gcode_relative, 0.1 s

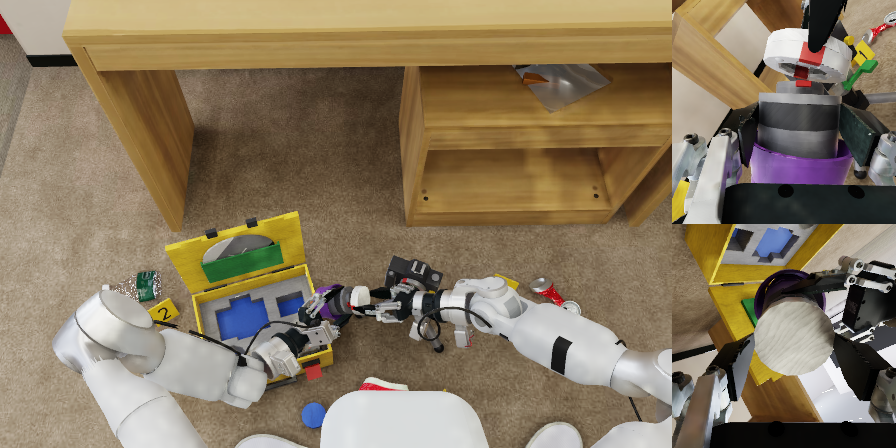R 458 8 335, 22 87 -43, -74 44 51, 62. L 467 46 314, 67 -69 -27, -65 -37 -66, 60. Camera -8 50 1581, 47 1 -88, 0 -100 -1

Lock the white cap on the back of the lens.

T1 G91 G1 X0.9 Y2.4 Z-0.8 A0.0 B0.0 C0.0 S39.2
T2 G91 G1 X0.0 Y0.0 Z0.0 A0.0 B0.0 C0.0 S37.7
